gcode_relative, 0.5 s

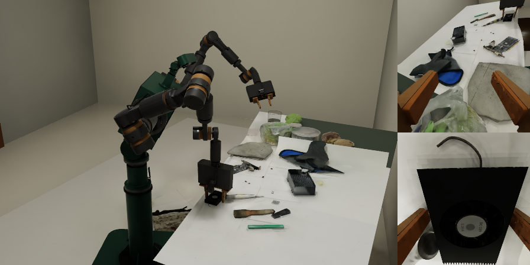R 407 -330 16, 0 1 -100, -92 39 0, 67. L 635 294 234, 21 -85 -48, -96 -10 -25, 48. Base. Head -14 62. Camera 475 -1761 820, -9 94 -34, 100 9 0

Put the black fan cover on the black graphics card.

T1 G91 G1 X0.3 Y0.1 Z-0.2 A0.0 B0.0 C0.0 S42.2
T2 G91 G1 X5.7 Y-124.2 Z5.9 A3.6 B11.2 C-8.1 S20.9
M100 (base) 0.1 0.0 -0.1
